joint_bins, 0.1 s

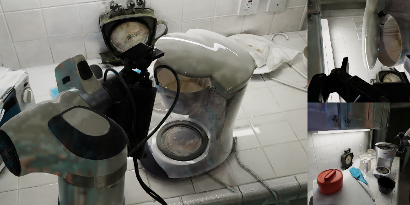R joints 8 -65 -1 -166 -81 121 6, 368 -137 381, 59 -77 -26, -15 21 -97, 88. Camera -215 14 920, 67 -17 -72, -25 -97 0

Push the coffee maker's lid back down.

128 128 128 128 128 128 128 255
